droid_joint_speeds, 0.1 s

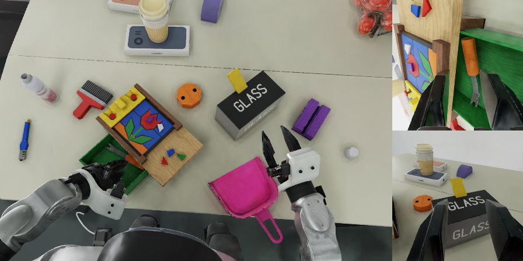R joints 8 -31 -18 -47 41 37 13, 288 -139 181, 89 46 -5, 46 -89 4, 33. L joints 43 72 21 -48 23 -4 -33, 189 160 79, 55 -42 -72, -65 33 -69, 27. Camera 70 -22 728, 34 6 -94, 16 -99 0

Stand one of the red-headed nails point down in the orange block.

[0.00, 0.00, 0.00, 0.00, 0.00, 0.00, 0.00, 0.58, -0.53, 0.36, 0.08, 0.31, -1.34, 0.55, -0.48, 0.67]
